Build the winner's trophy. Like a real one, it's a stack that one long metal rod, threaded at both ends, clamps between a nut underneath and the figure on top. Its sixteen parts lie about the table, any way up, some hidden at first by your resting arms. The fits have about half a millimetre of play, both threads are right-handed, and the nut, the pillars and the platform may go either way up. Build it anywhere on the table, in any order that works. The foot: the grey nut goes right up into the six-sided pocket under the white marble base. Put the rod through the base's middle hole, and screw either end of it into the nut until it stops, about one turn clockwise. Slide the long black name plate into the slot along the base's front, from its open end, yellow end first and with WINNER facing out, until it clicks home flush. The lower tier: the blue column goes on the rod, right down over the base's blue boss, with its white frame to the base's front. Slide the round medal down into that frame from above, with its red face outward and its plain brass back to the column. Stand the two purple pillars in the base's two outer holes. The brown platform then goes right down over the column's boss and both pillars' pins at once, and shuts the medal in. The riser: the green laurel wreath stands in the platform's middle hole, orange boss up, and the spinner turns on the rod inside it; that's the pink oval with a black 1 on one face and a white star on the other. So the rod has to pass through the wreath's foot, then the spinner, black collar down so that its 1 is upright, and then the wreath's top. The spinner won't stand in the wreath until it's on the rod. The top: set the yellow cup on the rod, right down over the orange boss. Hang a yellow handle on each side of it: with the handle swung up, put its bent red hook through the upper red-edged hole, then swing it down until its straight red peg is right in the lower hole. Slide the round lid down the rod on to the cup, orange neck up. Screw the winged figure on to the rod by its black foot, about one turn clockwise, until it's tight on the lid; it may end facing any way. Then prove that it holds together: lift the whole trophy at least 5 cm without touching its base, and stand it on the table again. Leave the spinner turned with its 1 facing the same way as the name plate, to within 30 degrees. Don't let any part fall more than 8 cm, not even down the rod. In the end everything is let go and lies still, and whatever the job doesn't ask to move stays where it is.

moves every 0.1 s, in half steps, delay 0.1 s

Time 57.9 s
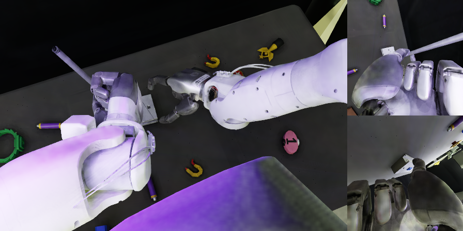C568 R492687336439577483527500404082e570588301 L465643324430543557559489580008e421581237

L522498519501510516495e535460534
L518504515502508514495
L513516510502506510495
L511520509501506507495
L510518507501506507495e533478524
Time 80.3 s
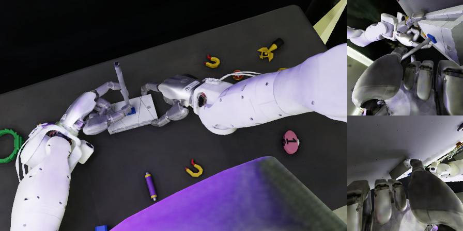C568 R487693335438577483528500404069e565594300 L472671331593526527472499596023e443639221

L499504497500468500500
L501502498500466500500
L499502497498464499500
L498502499498462499500
L499504497500464500500
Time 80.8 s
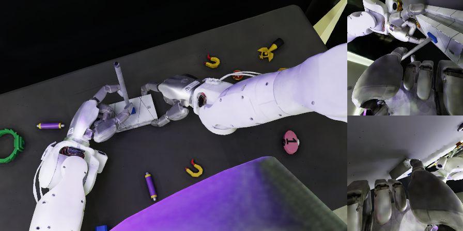C568 R487693335438577483528500404069e565594300 L472672331579526556442500582023e445646208

L501502498500464500500
L503502499500464500500
L503500499500464500500
L500500500501464498500
L503502499501464498500
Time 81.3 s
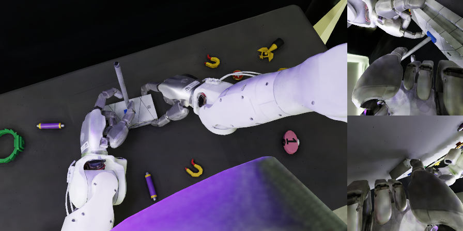C568 R487693335438577483528500404069e565594300 L471672331553526581416499555023e454651201

L503502499498464499500
L503500499498464499500
L502500501501468498500
L504500502501472498500
L502502501500486500476
